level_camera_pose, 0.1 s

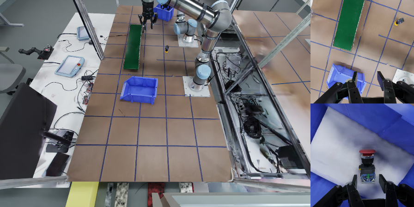R 178 946 2038, 0 100 -1, 100 0 3, 54. L -32 553 957, 0 100 0, 95 0 31, 50. Camera 1019, 3 88 48, 100 -4 0
R544737760500600499600500503054 L492638489500600500595500531050

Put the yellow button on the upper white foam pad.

R544731760500600500600500503054 L492638489500600500595500531051
